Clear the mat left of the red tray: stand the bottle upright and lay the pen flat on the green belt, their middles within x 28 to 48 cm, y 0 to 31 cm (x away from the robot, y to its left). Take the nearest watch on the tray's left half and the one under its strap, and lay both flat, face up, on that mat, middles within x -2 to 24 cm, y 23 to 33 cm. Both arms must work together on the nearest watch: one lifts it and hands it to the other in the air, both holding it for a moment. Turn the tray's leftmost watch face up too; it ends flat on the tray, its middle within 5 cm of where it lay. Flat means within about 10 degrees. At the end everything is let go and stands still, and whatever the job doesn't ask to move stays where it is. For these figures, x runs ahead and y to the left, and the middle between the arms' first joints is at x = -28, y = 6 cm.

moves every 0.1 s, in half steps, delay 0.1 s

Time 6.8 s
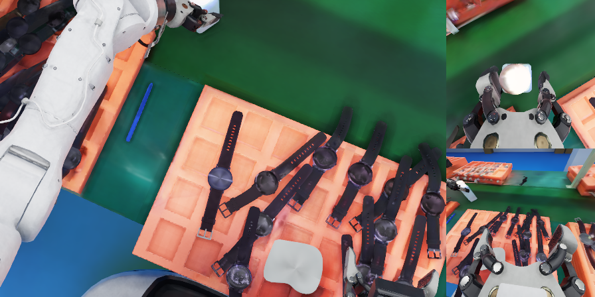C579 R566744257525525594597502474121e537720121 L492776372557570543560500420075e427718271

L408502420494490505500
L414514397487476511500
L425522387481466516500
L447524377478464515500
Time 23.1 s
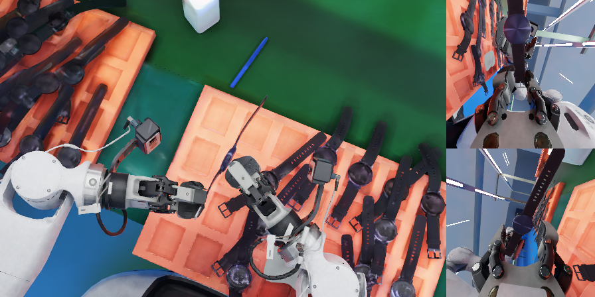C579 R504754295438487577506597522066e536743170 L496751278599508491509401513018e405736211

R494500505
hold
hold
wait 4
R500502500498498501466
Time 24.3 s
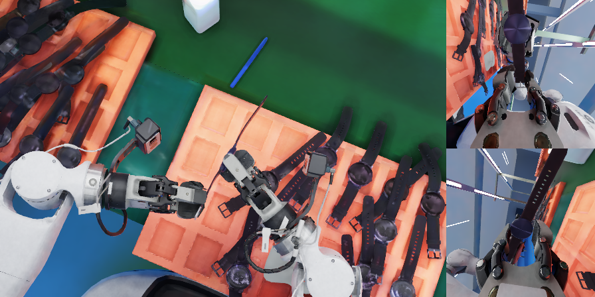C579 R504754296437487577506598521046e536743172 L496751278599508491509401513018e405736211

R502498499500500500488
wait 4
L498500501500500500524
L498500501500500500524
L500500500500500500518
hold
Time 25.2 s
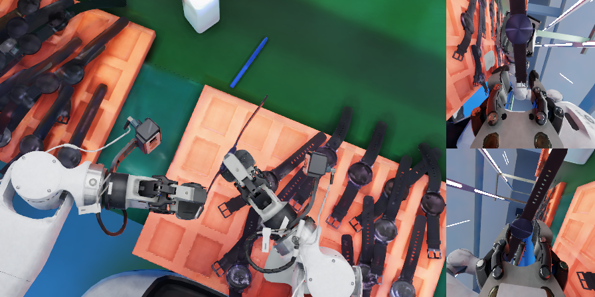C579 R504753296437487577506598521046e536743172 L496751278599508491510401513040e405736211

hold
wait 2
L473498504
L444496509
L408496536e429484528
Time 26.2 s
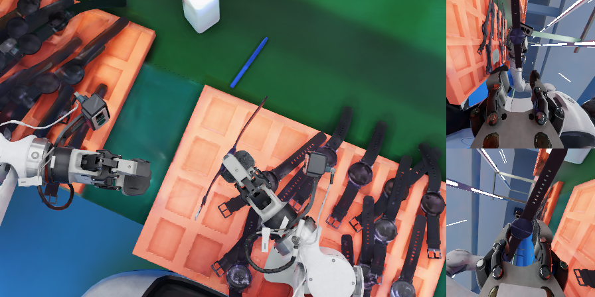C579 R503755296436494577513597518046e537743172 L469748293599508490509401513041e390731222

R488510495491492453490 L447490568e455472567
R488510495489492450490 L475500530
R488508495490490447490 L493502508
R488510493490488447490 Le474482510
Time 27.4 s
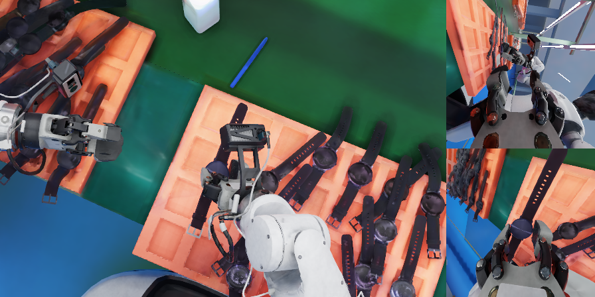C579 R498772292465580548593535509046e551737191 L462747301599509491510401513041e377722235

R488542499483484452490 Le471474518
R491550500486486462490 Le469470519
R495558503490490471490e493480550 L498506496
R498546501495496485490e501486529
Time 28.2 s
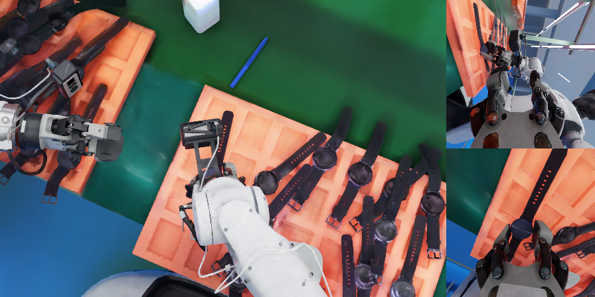C579 R496787292488592536598507516046e550733205 L462747301599508491510401513041e373719237

hold
hold
hold
hold
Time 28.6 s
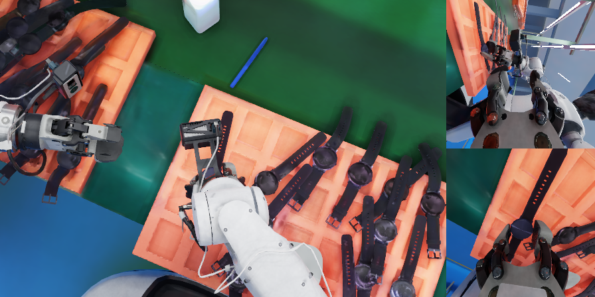C579 R496787291488592536598507516046e550733205 L463747301599509491510401513041e372718237

hold
hold
hold
R500500500500500500514
R500500500500500500512
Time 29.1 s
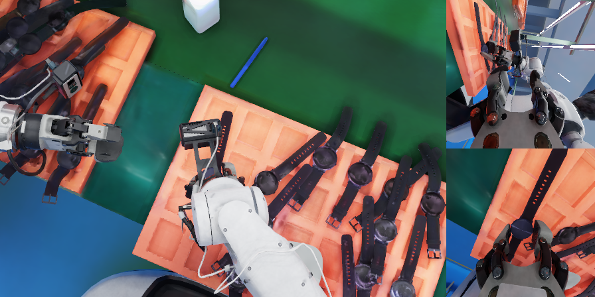C579 R496787291488592536598507516047e550733205 L462747301599509491510401513041e372718237

R500500500500500500509
hold
hold
hold
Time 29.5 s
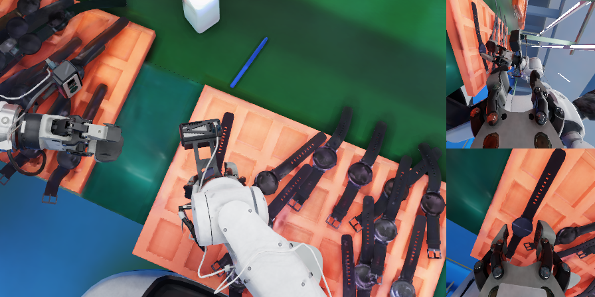C579 R496787291488592536598507516056e550732205 L462747301599508491510401513041e372718237

hold
R500476500
R500454500
R507442479501506506500
R516444455502512513500
R523470415500520522500e564508422
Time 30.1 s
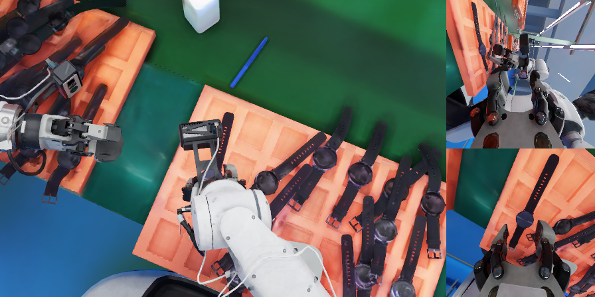C579 R496777287485592537599512512056e555733200 L462747301599508491510401513041e372718237

R528494388499526530500e566514381
R535506376496526529500
R531508372495526531500
R526514371494524521500
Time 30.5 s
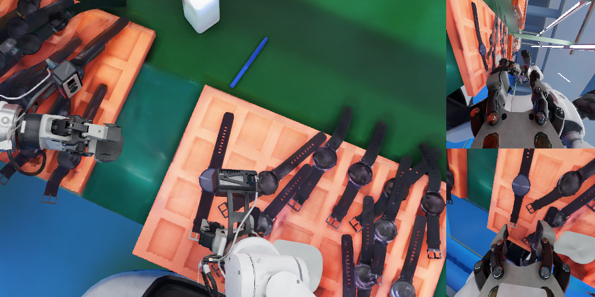C579 R502775264471587540594534494056e564734177 L462747301599508491510401513041e372718237

R525522370493522508500
R516528372491514495500e493478376
R511536372487510486500e485478396
R500528400488508488500
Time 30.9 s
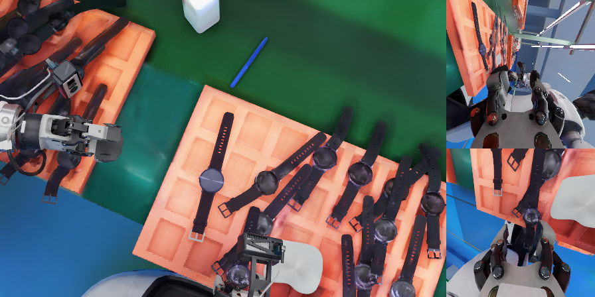C579 R506781239478589539593531481056e566731153 L462747301599508491510401513041e372718237

R500522427490504489500
R501510466496500493500e486496471
R498504487e484500481
hold
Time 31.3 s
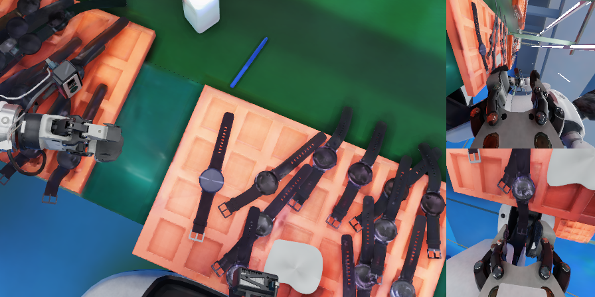C579 R506783230483592536594526479056e564729145 L462747301599508491510401513041e372718237

hold
hold
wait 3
R500514500500500500483
R499530498500500500483
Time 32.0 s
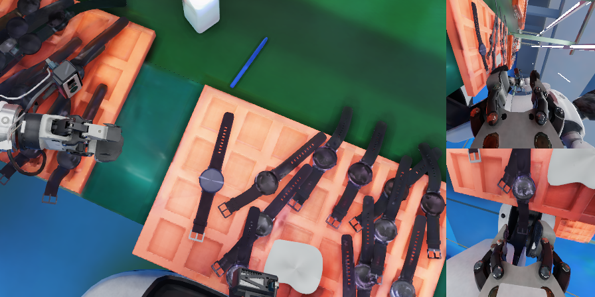C579 R506784230483592536594526479051e562729143 L463747301599508491510401513041e372718237

R500536496498500501489e465504475
R500532496e458506474
R500520496
R501508497
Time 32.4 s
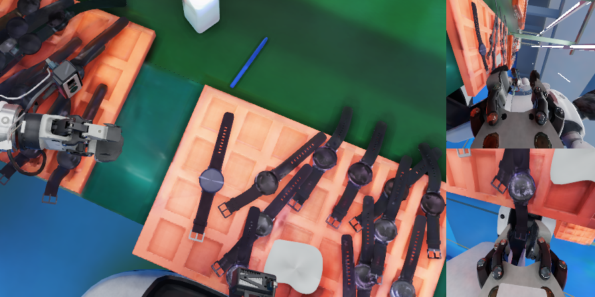C579 R506790230483592536594526479040e558729141 L463747301599508491510401513041e372718237

hold
hold
R502502499500500500467 L500500500500500500525
R502502499500500500467 L500500500500500500525
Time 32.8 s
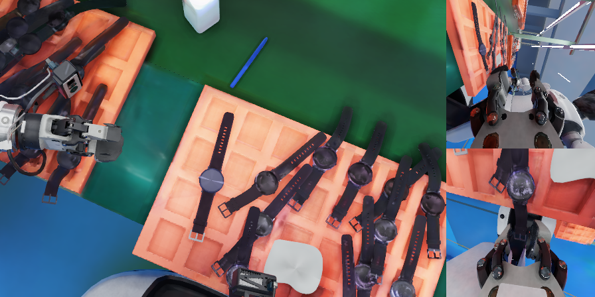C579 R506790230483592536594526478028e557729140 L463747301599508491510401513050e372718237

R502502499500500500479 L500500500500500500515
R500502500500500500488
R500500500499500498488
R500500500499500498488
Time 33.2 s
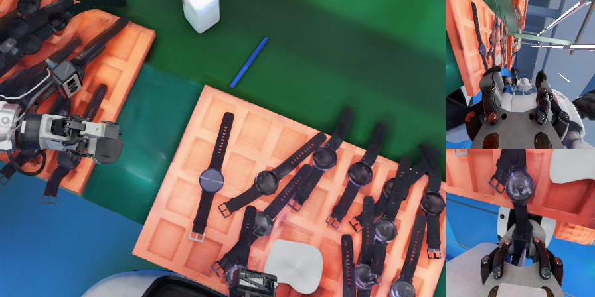C579 R506790230483592536594526478019e557729140 L463747301599508491510401513065e372718237

hold
R499478503504500507490 L504500500
R499456507504502513490 L511502499
R498434537510506529490 L520504495501498497500
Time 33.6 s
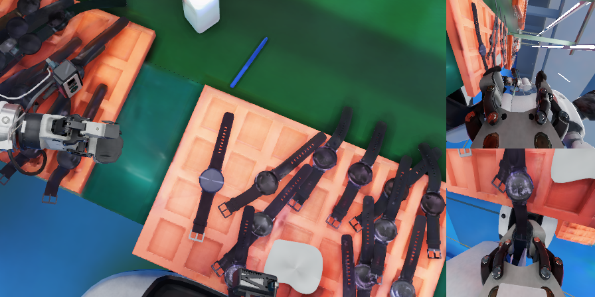C579 R506786230479591537593531478019e557729139 L463747302599509492510401513065e372718237

R493424563514510542490e469506486 L528504493500496496500
R498428583517516545490e451518495 L537508489500496496500e506508495
R493438586516518546490 L542510486500494496500e510510493
R496450582512516548490 L548512485499494494500
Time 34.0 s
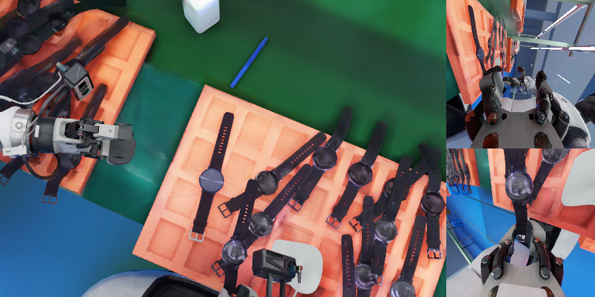C579 R503772244454575548575562476019e551731139 L470748301600506496507401512065e375721236

R494452579511514550490 L553512485499494494500
R497458572510510548490 L555512484499494494500
R497462566508508549490 L553508485501494493500
R497468562507506550490 L555510484499494494500
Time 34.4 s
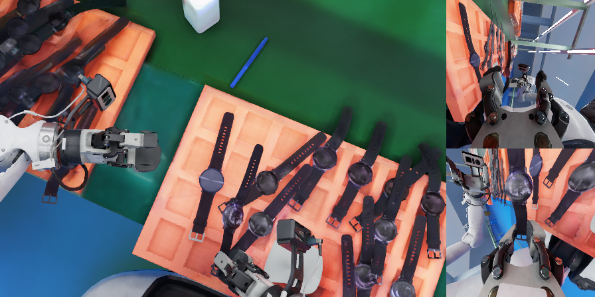C579 R500763259433549556545587477019e542736145 L480751298600502501502401512065e379725234

R495470558508504552490 L556510486499494494500
R496472555508504552490 L552508488501494493500
R498472555505504551490 L548508488501494493500
R495472554505502551490 L539508490499494494500
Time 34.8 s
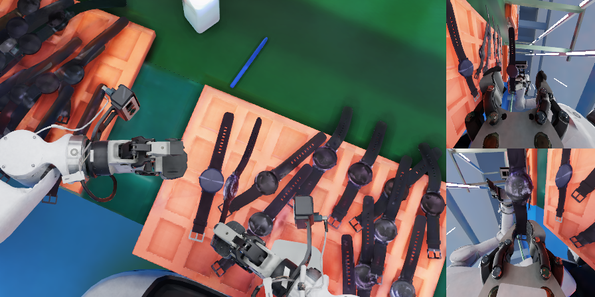C579 R499756270422517560507598481019e535740155 L490753296600498506497401511065e385728231

R493470554507502550490 L533506490498496496500
R494480543505502538490 L522504496
R497484530504500527490 L516502497499498498500
R498490514503500514490 L508502498e513508489
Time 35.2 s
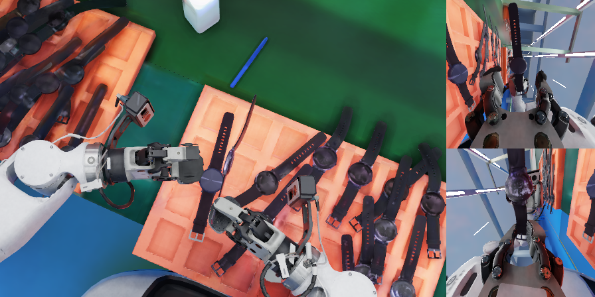C579 R498752277421494561481597485019e530742163 L495754295600496508495401512065e388730230

R498496505 L505502496e511506490
hold
hold
hold
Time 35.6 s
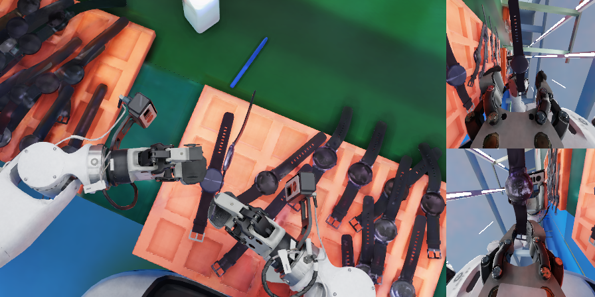C579 R498752279422490562476596486019e529743165 L496754295600496508495401512065e390732229

L525500501502500499500
L548500503504500498500
L555494504
L548494503
L528496502
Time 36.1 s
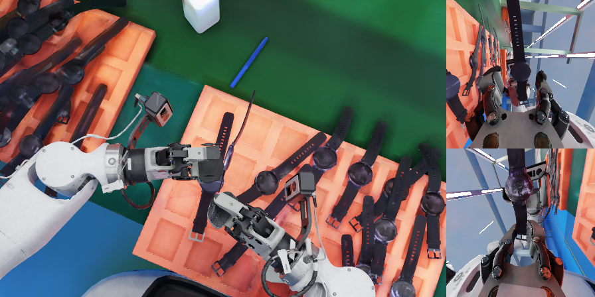C579 R498752279422490562476596486019e529743165 L505754296600495508494401510065e395733231

L512498501
hold
hold
hold
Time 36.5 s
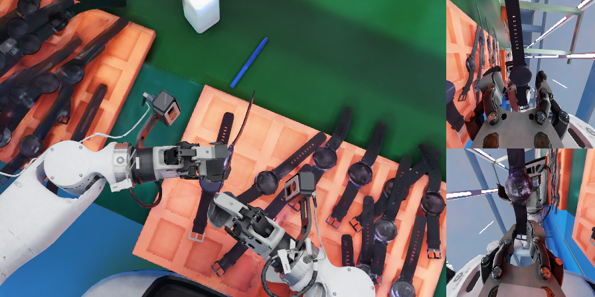C579 R498752279422490561477596486019e529743165 L506754296600495508494401510065e396734231

L502500499502500499468
L502500499502500499468
L500500500500500500479
L500500500500500500491
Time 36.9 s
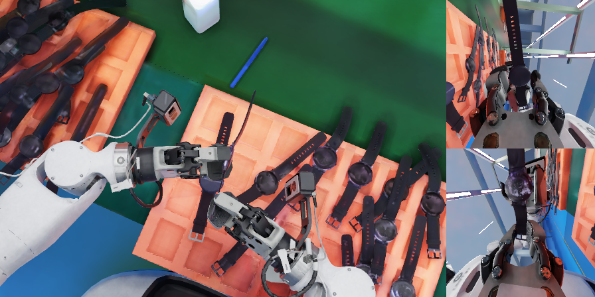C579 R498752279422491561477596485019e529743165 L506754296600495508494401510043e396734231

L500500500500500500491
L500500500500500500491
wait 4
R500500500500500500522
R500500500500500500522
R500502500499500498517
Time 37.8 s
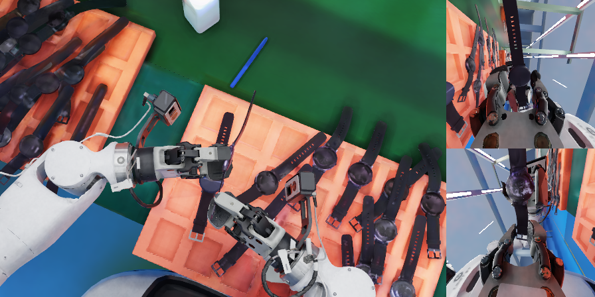C579 R498751279422490561476596486036e529743165 L506754296600495508494401510043e396734231

hold
R500504500
hold
hold
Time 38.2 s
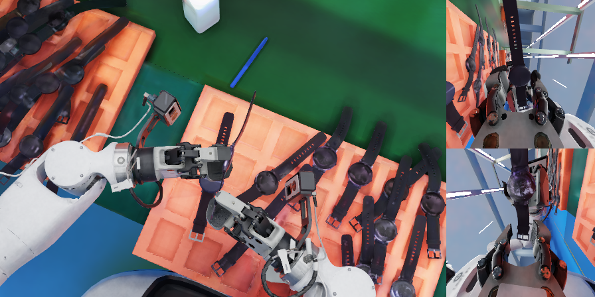C579 R498751279422490561477596486040e530743165 L506754296600495508494401510043e396734232

R520504486
R540504472
R577508453498500496500 L493504508503500512490
R603508438496500493500e569488451 L486510516509500522490
R619506438492502484500e590478443 L473512527516498537490
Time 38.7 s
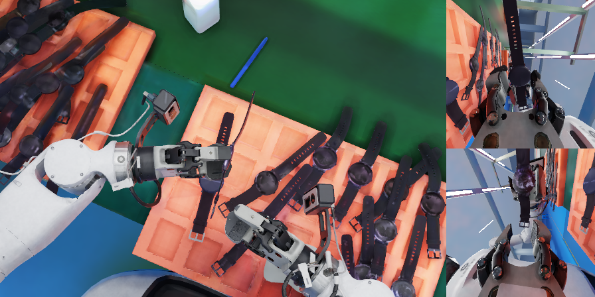C579 R509752272421491561478596485040e535742161 L506755296600500508500400509043e395733232

R620504439489500477500 L465516537521496548490
R619496442490500476500 L462512541524496549490
R620496444490500476500 L464512540523498551490
R594498456493500481500e581456461 L464514540521498552490
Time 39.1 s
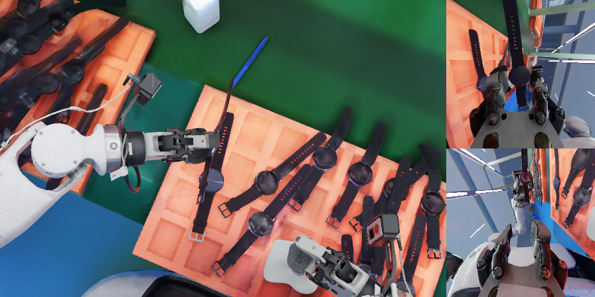C579 R533752260421507561492597478040e551736151 L498761304593533513534406496043e387728238

R569498468495502485500e573454467 L465516542521500552490
R531504481494500492500 L465522542521502552490
R508502494 L465524542520502550490e503480552
Re522484496 L464530540516504552490e511480555
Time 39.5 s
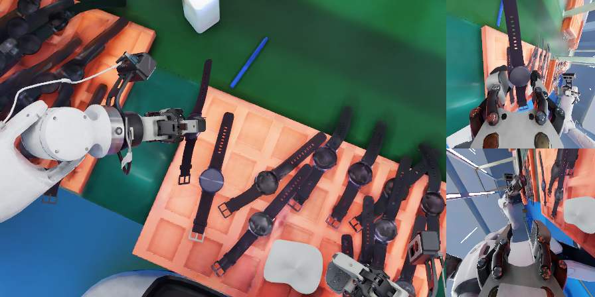C579 R544752254422516561500597475040e562730145 L489767314570568523571432483043e384722250

Re528480493 L465532542515506553490
R500504496 L463536547516506555490
L460542546516506555490
L463552543513506554490
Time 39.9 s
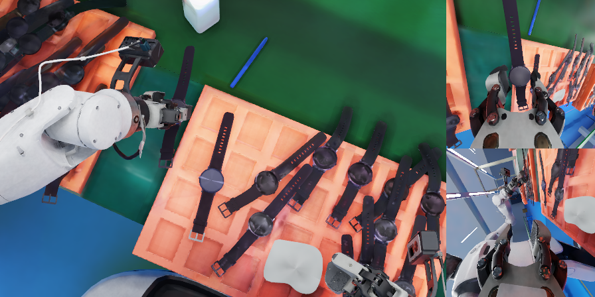C579 R544752254422516561500597475040e565727144 L480776322540587529591467475043e389718261

Re525482497 L463562543513504554490
Re529480495 L481576525510504539490
L495586509506504526490e554528496
L497566499502502513490e536532482
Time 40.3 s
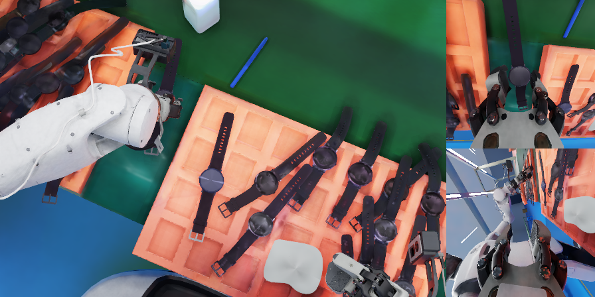C579 R544752254422516561500597475040e567726144 L475790329513592537595498470043e397717268

L500542491
L497516499
Re515490499 L497506499
Re513490500 L497504499
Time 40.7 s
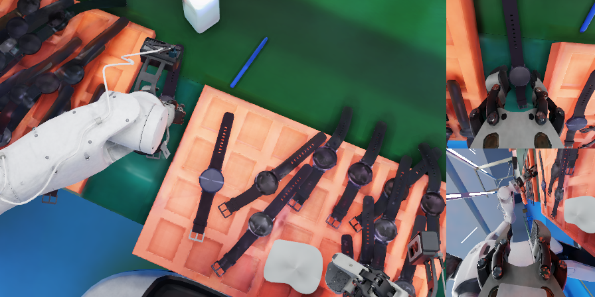C579 R544751254423515561500597475040e568726144 L475795328513593536595499470043e400720267

L497504499
L497504499
L497504499
L497504499
L497504499
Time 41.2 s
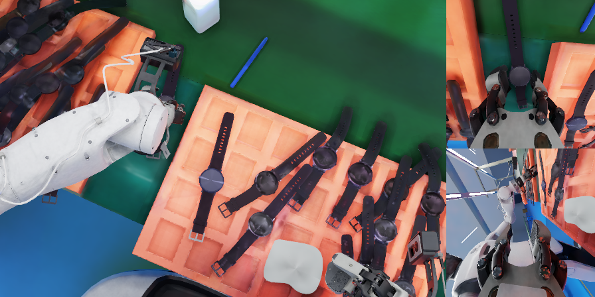C579 R544752254422516561500597475040e569725143 L475795328513593536595498470043e400720267

L497504499
L497504499
L497504499501498502514
L497504499501498502512
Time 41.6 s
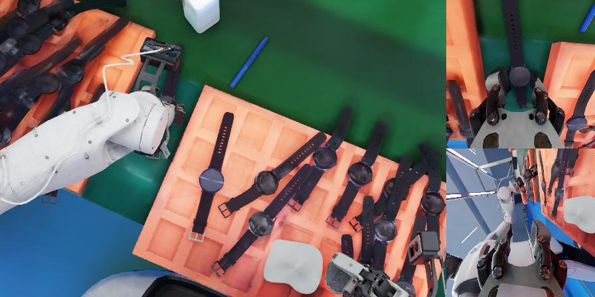C579 R544752254422516561500597475040e569725143 L475795329512592536596499471045e400720267

L497504499498500501508
hold
hold
hold
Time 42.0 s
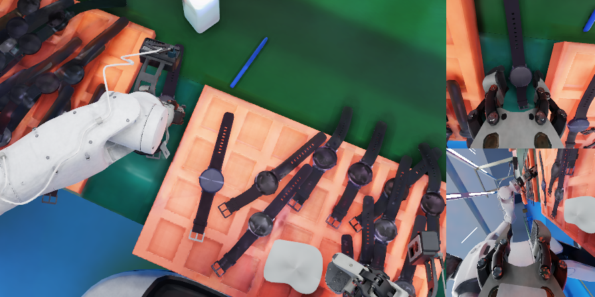C579 R544752254422516561500597475040e569725143 L475796328512593536596499471053e400719267

L500474500
L500448500
L508414489504504498500
L515398472503508496500
L542426431503520492500e478502486
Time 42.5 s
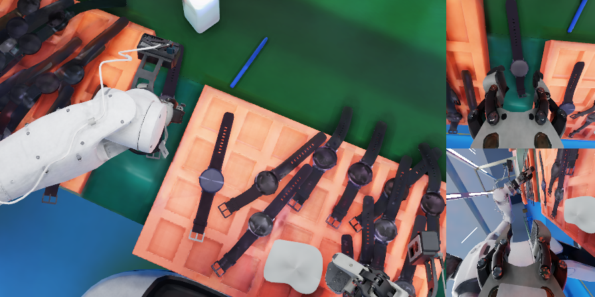C579 R544752254422516561500597475040e569725143 L476781324513593535595498469053e397717268

L558462400504528489500e486522467
L566486370498530487500
L563486374499530489500
L563488374499530489500
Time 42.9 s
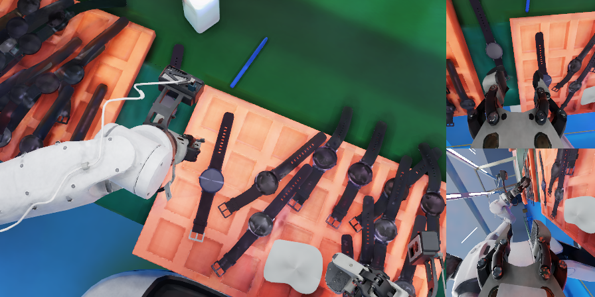C579 R544752254422516561500597475040e569725143 L488775303527591533587492451053e395720263

L566488375500530487500e511534459
L565492373499530489500e518538455
L562496367496528493500
L551522373496526502500
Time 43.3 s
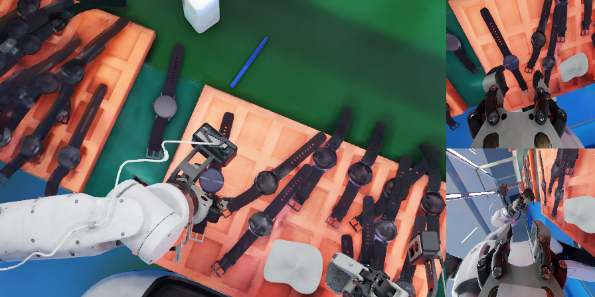C579 R544752254422516561500597475040e569725143 L501773278539588527574487434053e399725258

L541546375496524511500
L526552407495518513500e546528471
L516542437497512512500e538524468
L505526469497504508500
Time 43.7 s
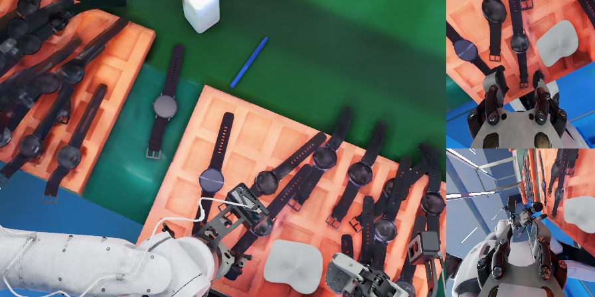C579 R544752254422516561500597475040e569725143 L508781260535591520566491425053e406729254

L502510486
hold
hold
hold
L500506500504500507487
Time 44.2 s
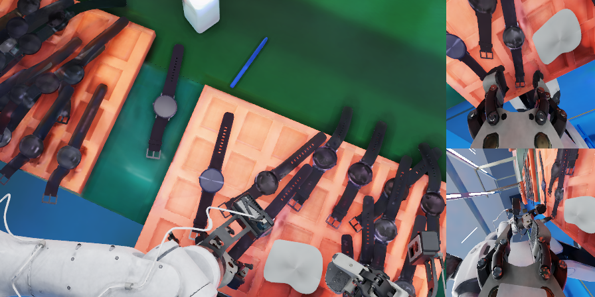C579 R544752254422516561500597475040e569725143 L508782258534592519565491425053e409731253

L500512500509502514487
L503510501508502512492
L502512499507502510500e524508490
L503514501507502510500e523510482
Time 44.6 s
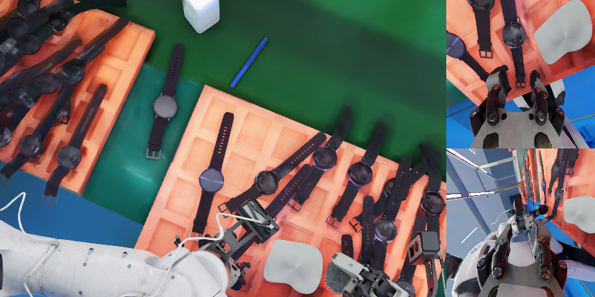C579 R544752254422516561500597475040e569725143 L508785258527593525565502424041e413731253

L500512496504500509500
L500512500
L502512499
L501512502e497510475
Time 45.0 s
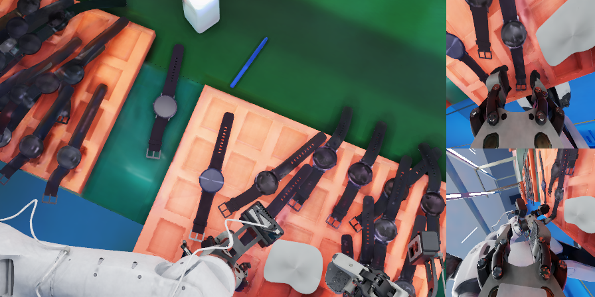C579 R544752254422516561500597475040e569725143 L508787258523594526565506424041e415732251

L499512498e496512469
L499512498
L500510500
L501510502
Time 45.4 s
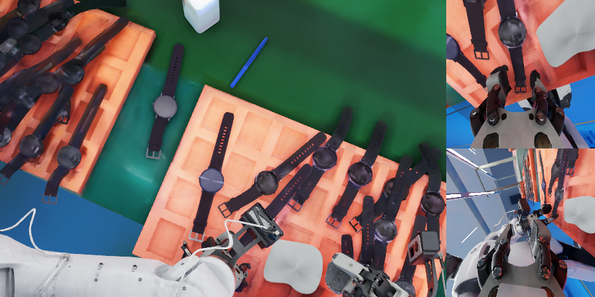C579 R544752254422516561500597475040e569725143 L508789257523594526565506424041e415734248

L500500500
L500500500
L500500500
L497498499
L497496499
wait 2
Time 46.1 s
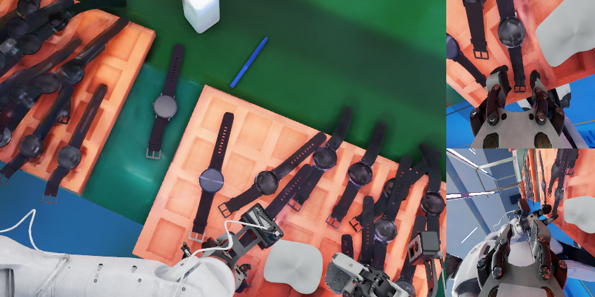C579 R544752254422516561500597475040e569725143 L508789257523594526565505424041e415734247

hold
hold
hold
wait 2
R500500500500500500526 L500500500500500500466
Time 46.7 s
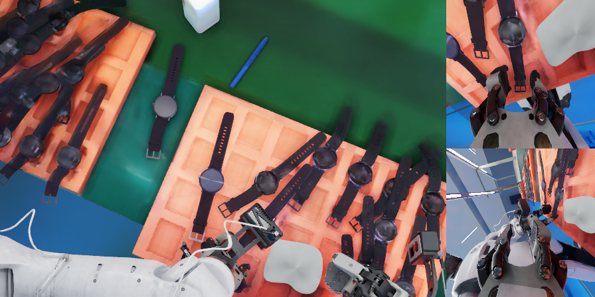C579 R544752254422516561500597475040e569725143 L507789257523594526565505424041e414734247

R500500500500500500526 L500500500500500500466
R500500500500500500516 L500500500500500500479
L500500500500500500490
L500500500500500500490
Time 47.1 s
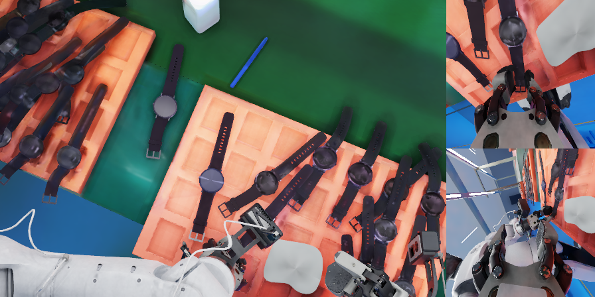C579 R544752254422516561500597475065e569725143 L507789257523594526565506424018e414734248

L500500500500500500490
hold
R497500504502500499500 L503478501493500490490
R493500508 L505458502489500481490
R486500513506502499500 L499446516485496474490
